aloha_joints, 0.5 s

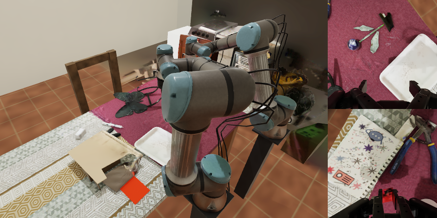R joints 81 -61 91 -120 -90 -41, 655 -270 83, 0 0 -100, -54 84 0, 23. L joints 56 -95 113 -108 -90 -88, 434 173 207, -1 0 -100, -81 59 1, 88. Camera -199 759 875, 57 -52 -63, -67 -74 0
[0.972, -1.662, 1.976, -1.882, -1.571, -1.535, 1.00, 1.419, -1.069, 1.594, -2.092, -1.572, -0.718, 0.27]

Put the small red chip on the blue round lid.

[0.972, -1.662, 1.976, -1.882, -1.571, -1.535, 1.00, 1.377, -1.311, 1.997, -2.259, -1.576, -0.879, 0.00]
